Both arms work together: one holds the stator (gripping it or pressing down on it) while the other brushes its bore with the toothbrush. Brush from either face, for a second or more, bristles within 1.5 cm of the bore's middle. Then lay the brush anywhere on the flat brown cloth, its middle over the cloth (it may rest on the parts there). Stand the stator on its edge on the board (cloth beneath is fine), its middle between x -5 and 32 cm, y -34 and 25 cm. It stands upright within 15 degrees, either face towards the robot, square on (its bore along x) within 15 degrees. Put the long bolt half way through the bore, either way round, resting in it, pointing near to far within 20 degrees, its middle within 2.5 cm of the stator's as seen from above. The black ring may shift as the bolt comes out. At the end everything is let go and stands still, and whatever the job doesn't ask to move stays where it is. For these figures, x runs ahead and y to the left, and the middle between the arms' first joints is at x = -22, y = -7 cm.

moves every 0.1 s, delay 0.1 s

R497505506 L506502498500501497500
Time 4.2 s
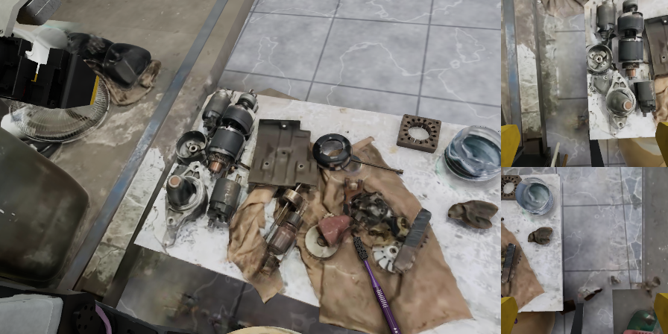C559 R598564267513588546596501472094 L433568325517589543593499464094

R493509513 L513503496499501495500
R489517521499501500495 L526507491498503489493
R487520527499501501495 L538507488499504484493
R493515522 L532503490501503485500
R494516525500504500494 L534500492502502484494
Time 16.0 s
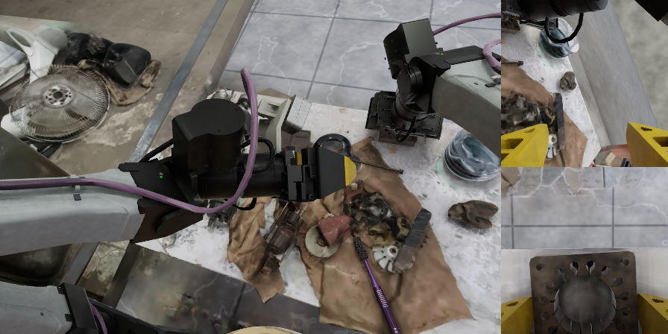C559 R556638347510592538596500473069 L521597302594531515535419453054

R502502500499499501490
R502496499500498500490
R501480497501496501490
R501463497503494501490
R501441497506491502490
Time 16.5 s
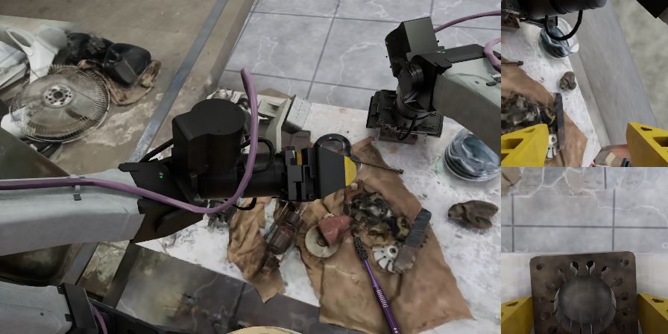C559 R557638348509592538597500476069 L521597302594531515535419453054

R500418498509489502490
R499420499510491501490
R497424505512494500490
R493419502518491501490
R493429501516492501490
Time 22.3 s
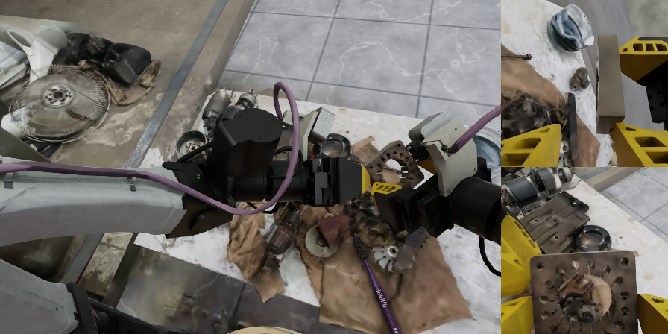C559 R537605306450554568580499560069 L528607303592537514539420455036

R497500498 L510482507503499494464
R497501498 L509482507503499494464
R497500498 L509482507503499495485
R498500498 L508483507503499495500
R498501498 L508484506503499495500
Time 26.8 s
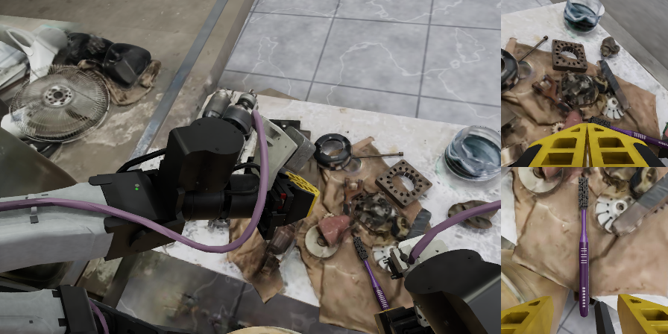C559 R534616263485591538595503531044 L512606296584551520541465416000

R503506502499502498500 L500496501
R503507501499502497500 L500496501
R503507501499502497500 L500496502
R503505501 L500497501
R502503500 L500498501
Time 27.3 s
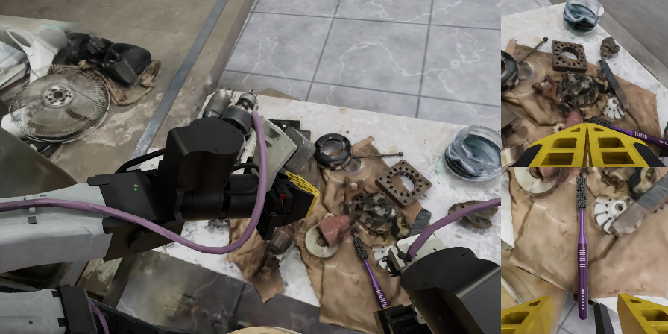C559 R534617263487591538596502530044 L512606296584550520541466415000

hold
hold
hold
hold
hold
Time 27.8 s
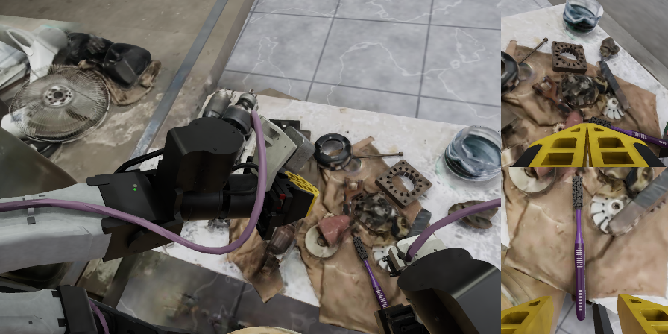C559 R535618263488592538596501529044 L512606296584550520541466415000

R502500505499503501500
R503500510499506501500
R507498522498513501504
R509494533498520502500
R511489543499524503508
R511488545499526504506
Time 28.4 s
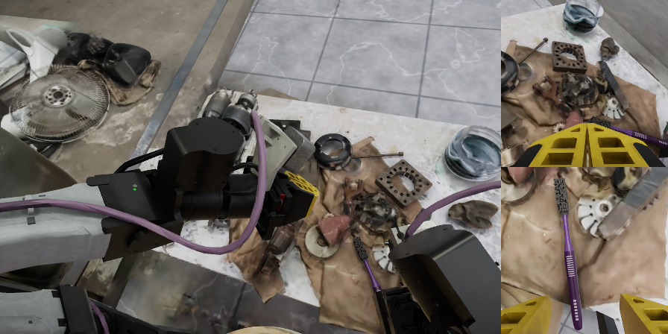C559 R537620268493594534599501517048 L512606296584550520541466415000

R513489544498527504509
R514490543498527503506
R515491540497527503509
R516493538496528502506
R517493537495528502509
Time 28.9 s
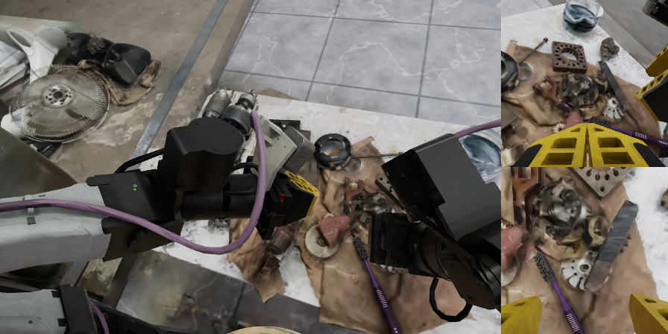C559 R541619286501595533599504484062 L512606296584550520541466415000

R518494536494528501506
R519495534494528501509
R519496532494528501506
R519498530493528501508
R518500527493527501505
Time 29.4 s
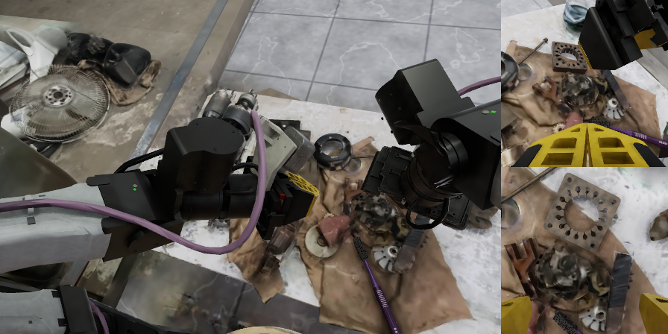C559 R546618303508596527588506453075 L512606296584550521541466415000

R516501517494521500500
R514504510494518500500
R513506506494515500500
R512506508494514500500
R512507508495512499500
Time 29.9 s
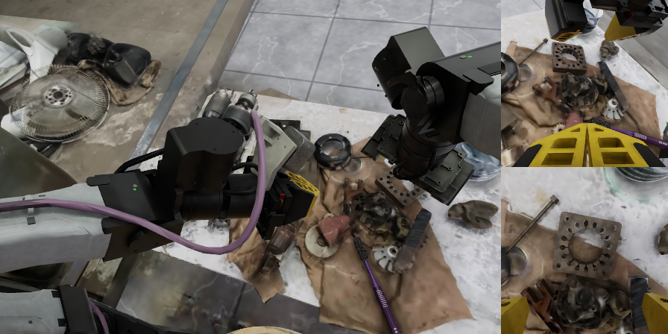C559 R549620311512597521575505434078 L512606296584550521541466415000

R511505505495510499500
R510503502496508499500
R510502502496507499500
R510503502497507499500
R510504504497507499500
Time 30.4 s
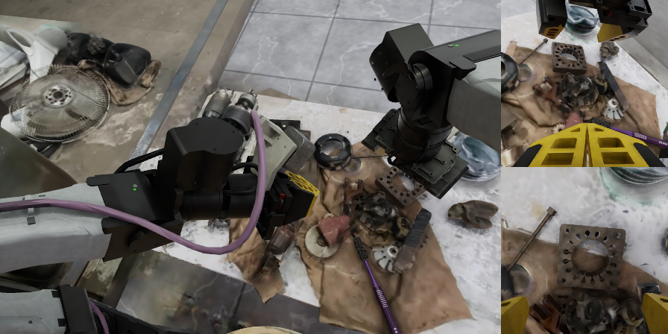C559 R549622314513598517568504427078 L512606296584550521541466415000

R510505503496507499500
R510503502497505499500
R509501499497504499500
R509499497497503499500
R509499497497502499500
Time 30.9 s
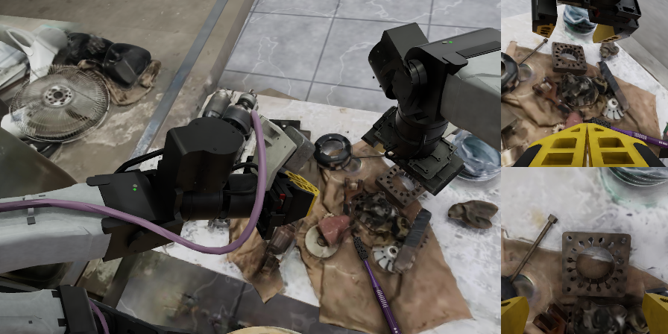C559 R550624316513598516564504424078 L512606296584550521541466415000

R509499497497502499500
R509499498497502499500
R507499498498502499500
R504501498
R502501498
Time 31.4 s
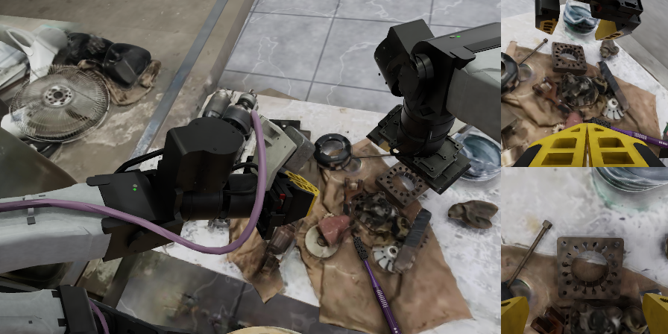C559 R552623315514598514563502422078 L512606296584550521541466415000

hold
hold
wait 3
R500505501
R500511501
R501522501500502500500
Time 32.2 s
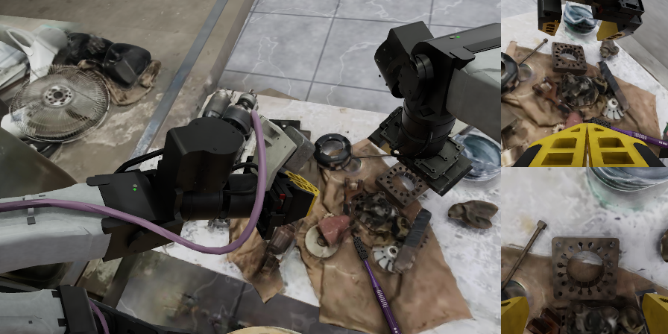C559 R552624315515598513563501422078 L512606296584550521541466415000

R501530500499503500500
R502533500499504500500
R502526500
R502520501
R502516502
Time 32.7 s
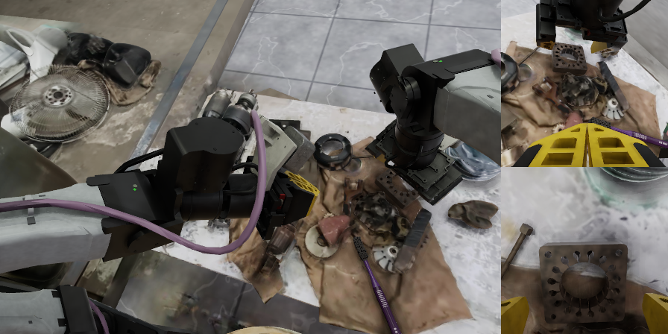C559 R552632315515598511560500420078 L512606296584550521541466415000

R501516502
R502516501
R502514499
R502514499
R502514498
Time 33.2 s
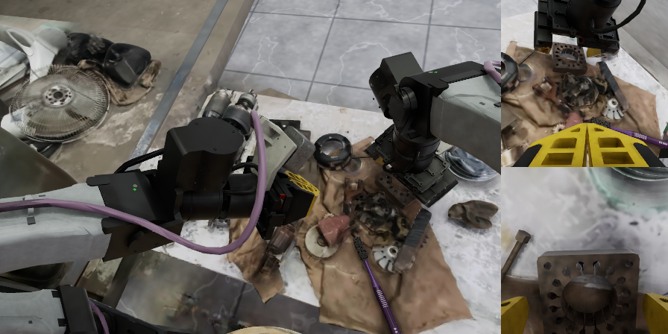C559 R553636316515598513560501420078 L512606296584550521541466415000

R502515498
R502512498
R502509498
R501507498
R501506497
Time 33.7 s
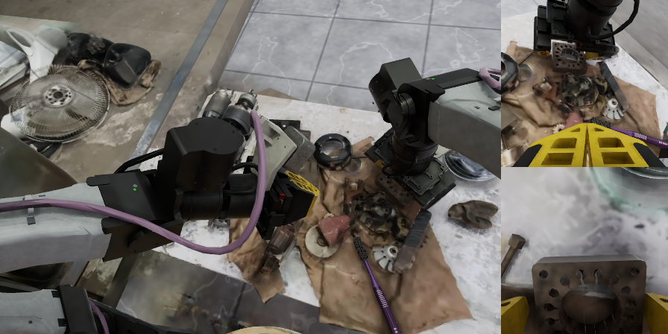C559 R553638316515598513560501420078 L512606296584550521541466415000

R501506497
R501506496
R501505497
R501503499
hold
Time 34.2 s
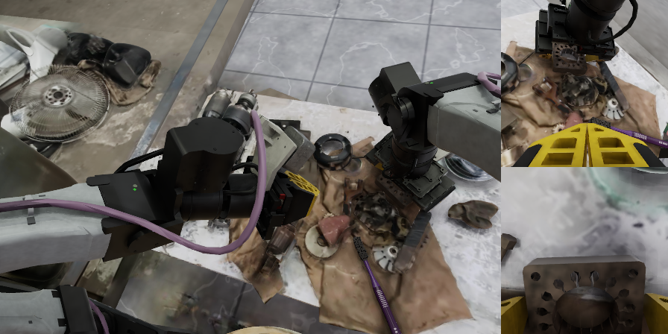C559 R553640315515598512560501420078 L512606296584550521541466415000

hold
hold
hold
hold
R500500499500500500460
R500500499500500500460
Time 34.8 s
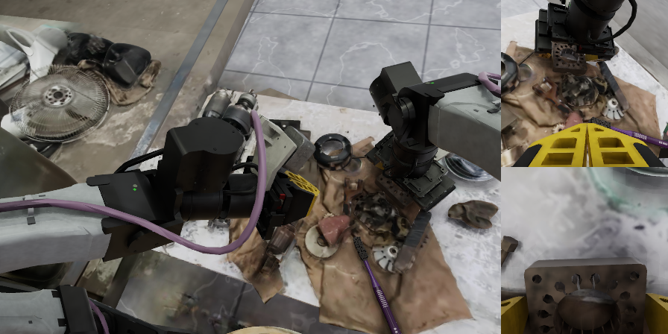C559 R553640315515598513559501420074 L512606296584550521541466415000

R499500500500500500460
R499500499500500500460
R499500499500500500460
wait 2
R500495500
R501489500
R503475502
R505460503
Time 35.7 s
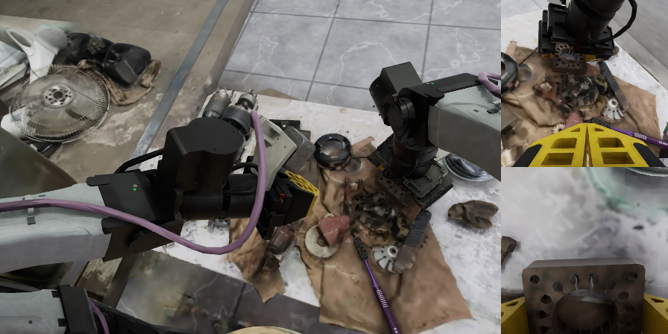C559 R553640315515598512559501420069 L512606296584550521541466415000

R505459504
R504449508505495500490
R503444506507490500490
R501445504507489500490
R500436507512485500490
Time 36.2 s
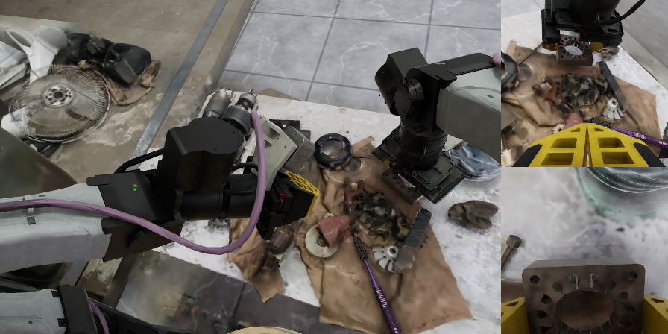C559 R555634314516598509562497422069 L512606296584550521541466415000

R498431510516481501490
R496434509518477501490
R495442506518475500490
R492453504518474500490
R489459505518473500490
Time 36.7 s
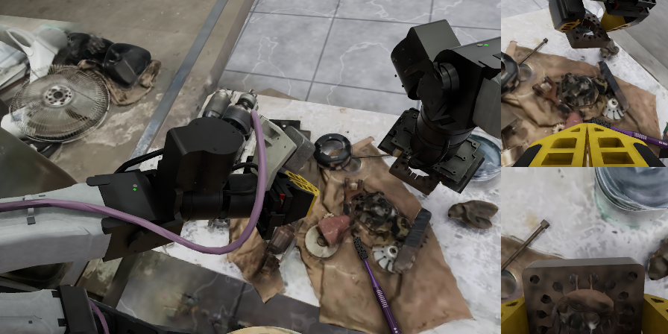C559 R555621314513597520578502438069 L512606296584550521541466415000

R486462508519473501490
R484460511521472502490
R483459513522472502490
R482459512523472503490
R480460513524472503490
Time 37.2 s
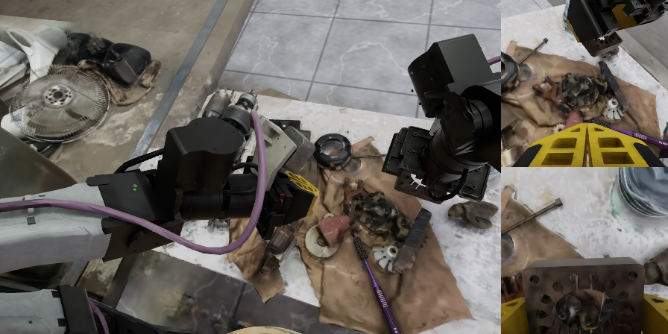C559 R553619310506595531593506464069 L512606296584550521541466415000

R479461513524472503490
R478461514524471503490 L501497501496498498514
R478460515525471503490 L502495502491497495509
R478459515526470503490 L504490503486495492515
R477458514526470504490 L505487504482494488507
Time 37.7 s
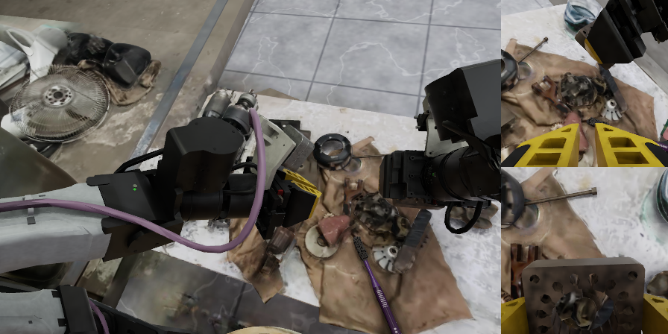C559 R548618306494591540599509495069 L512605297584549521542462418011

R478458515526471504490 L507484504479494486517
R478457515527471504490 L508483503477494485512
R479457515527471504490 L508484502476495485517
R478456514527470504490 L509485502475495485511
R479455515526472505490 L511489503477496486516
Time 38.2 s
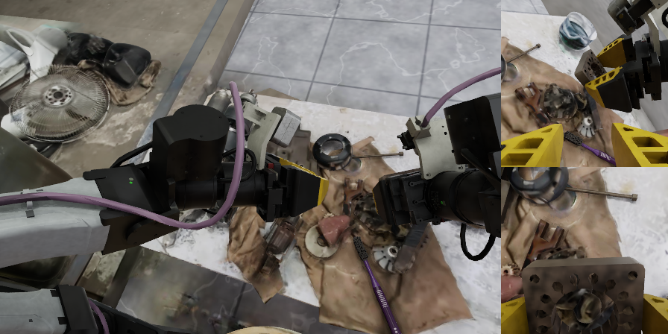C559 R543618303479586546596508527069 L513599300590540519542437434036

R480455515526475505490 L513493502480496489511
R481455515524478505490 L513497502483497491506
R483456515522482505490 L510497501488499493500
R483456516521484506490 L511498501492500495500
R485457515520486506490 L512500500496501497500
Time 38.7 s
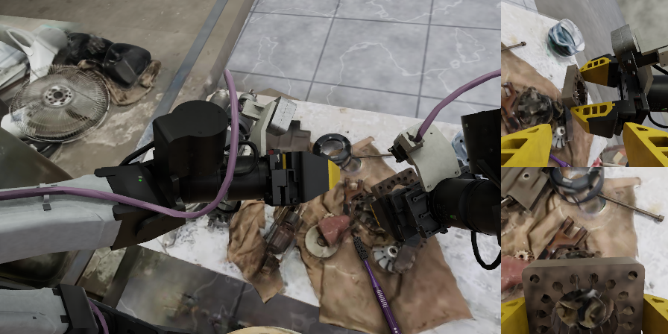C559 R540617302468582547587506549069 L516597301593533518538421452049

R485457514520486506490 L513502501498502498500
R486457514520487506490 L512500502
R487457515519490506490 L511496501
R488457515518492506490 L510493501501502497500
R489458516517494506490 L509492501501502497500
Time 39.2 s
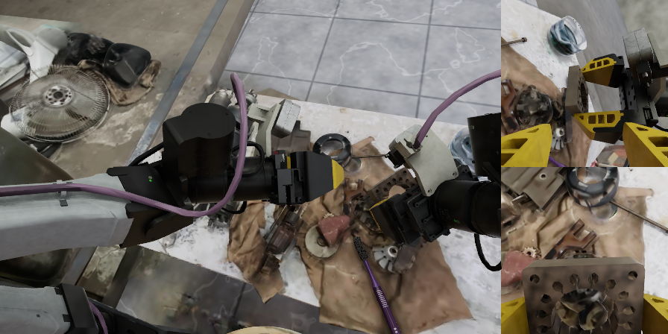C559 R538617302463580547582505557069 L517599302593534517538419455049

R489458515516494506490 L509493501
R489459515516495506490 L508494501
R490462514515496506490 L507496500
R493471513512497504490 L504498499
R496482510507498503490 L502499498
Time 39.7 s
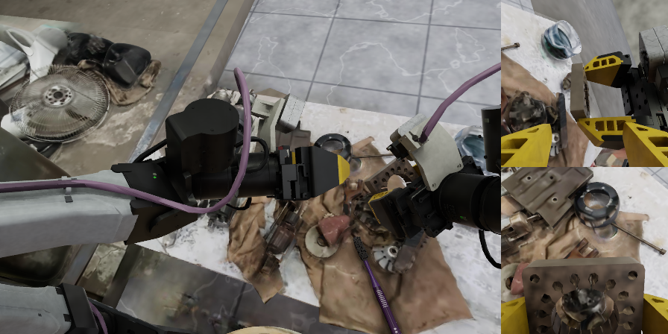C559 R536610304458573553580502561069 L519597302593531517536419454049

R498492507503499501490
R500496505
R500499503
R500502502
R501503501
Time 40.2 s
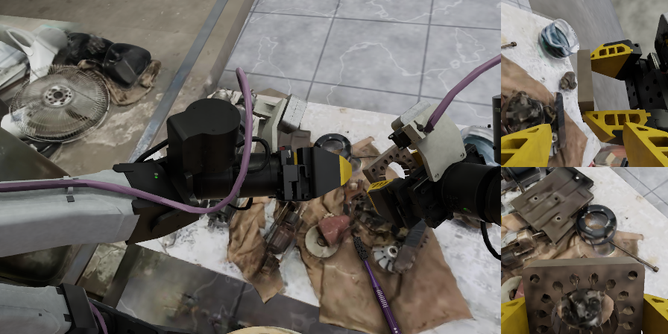C559 R535605306455569556578500562069 L519597302594531516535419453049

R501503500
R501504500
R501504500
R501504500
R501504500
R501503499
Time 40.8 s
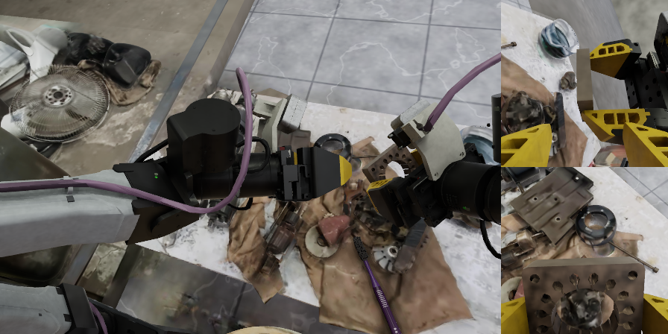C559 R535606306455570556578500562069 L519597302594531516535419453049

hold
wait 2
L504502502500499501496
L509504504
L516507506500499501489
L518511507500498501491
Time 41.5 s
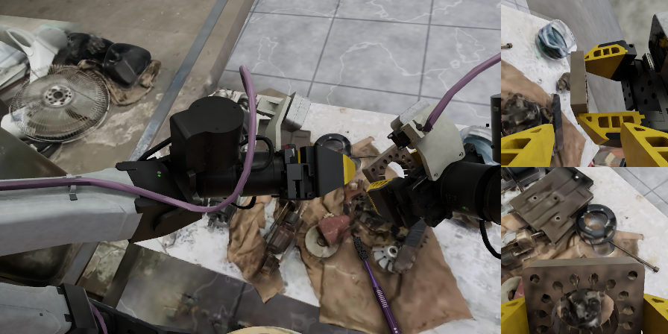C559 R535606306455570556579500562069 L521596302594531515534419453044

L517510508500498501495
L515506507
L513502508502497499500
L511502506502497499500
L509503506
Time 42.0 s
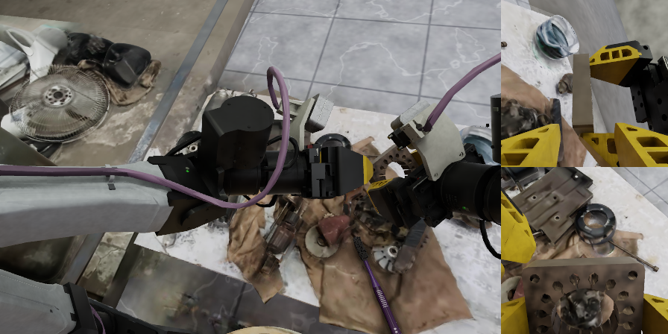C559 R535606306456570556579500562069 L528600303594532514535419454037

L508504506501498499494
L508504506501498499494
L509504505
L506503504
L504501504
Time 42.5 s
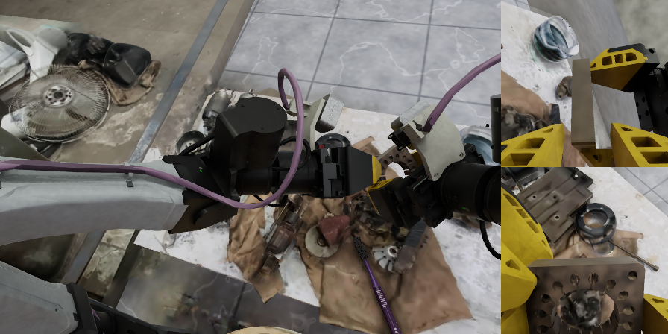C559 R536606306456570556579500562069 L531601303594532514535419453032

L501501505
L501501505
L501502505
L501502505
L500502504
L500501503
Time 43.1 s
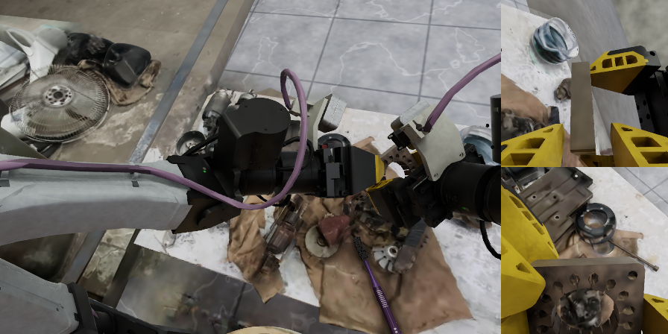C559 R536606306456570556579500562069 L532601304594532515535419453032

hold
hold
hold
hold
hold
L502502500
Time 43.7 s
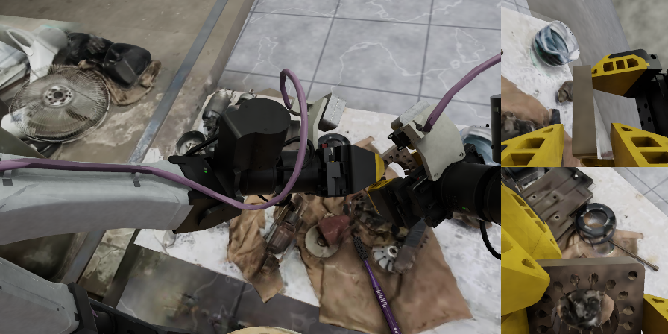C559 R536606306456570556579500562069 L532601304594531516535419453032

L505503501
L507503502
L507502501
L504499500
L502498499
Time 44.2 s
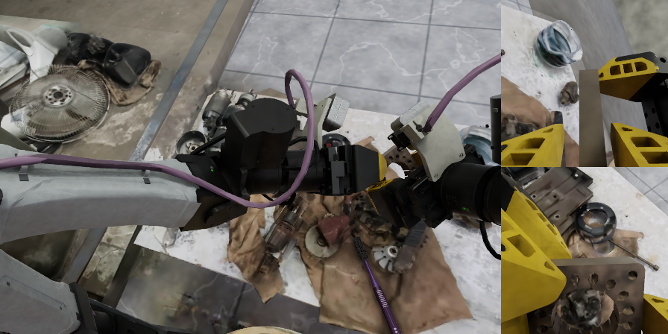C559 R536606306456570556579500562069 L533603305593532516536419454032

L501497498500500500490
L500497498500500500490
L500497498500500500472
L499498498500500500477
L498500500501500501484
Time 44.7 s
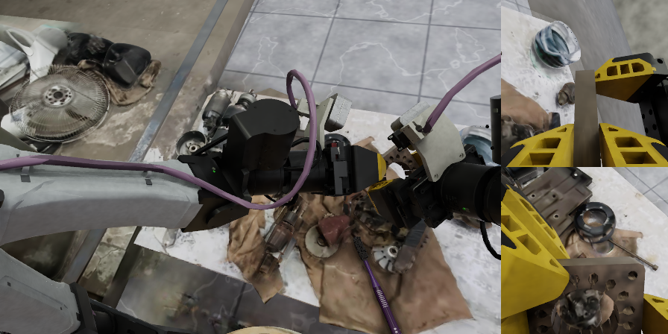C559 R536606306456570556579500562069 L534602305593532517536419454016

L498500499501501501485
L498499499501501501485
L498499499
L498500499
L498500499
L498500499
L498500499
L498500499
L498500499
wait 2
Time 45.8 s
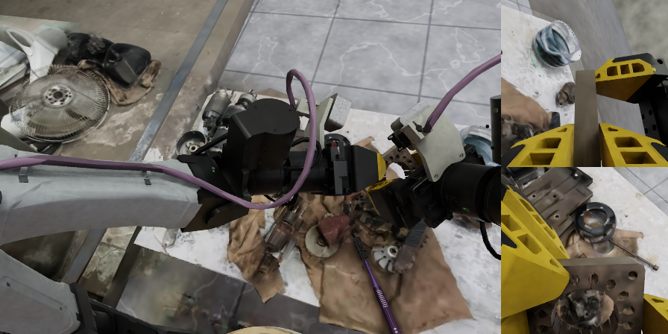C559 R536606306456570556579500562069 L534602305593532517536418455015

hold
hold
hold
R500500500500500500520
R500500500500501500520
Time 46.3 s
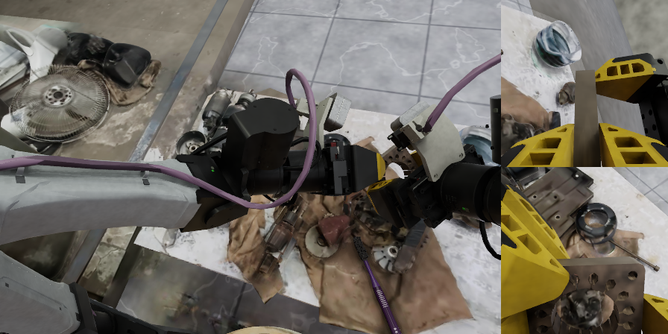C559 R535606306455570556579500562069 L534602305593532517536419454015

R500500500500501500518
L503492500499499496490
L505487500498499494490
L506486500498499493490
R503498497 L506487500499499493490
